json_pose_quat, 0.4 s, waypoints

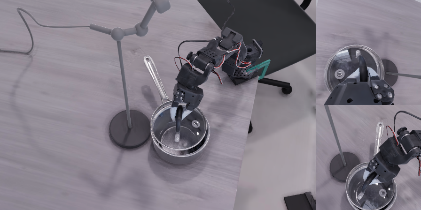R 285 137 152, 51 25 -82, 75 -59 29, 5. Camera 529 541 990, -23 -46 -86, -90 44 0
{"arm": {"position": [0.285, 0.137, 0.152], "rotation": [0.013, 0.840, 0.453, 0.297], "gripper": 0.005}}

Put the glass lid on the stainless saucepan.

{"arm": {"position": [0.284, 0.137, 0.151], "rotation": [0.013, 0.841, 0.454, 0.294], "gripper": 0.000}}
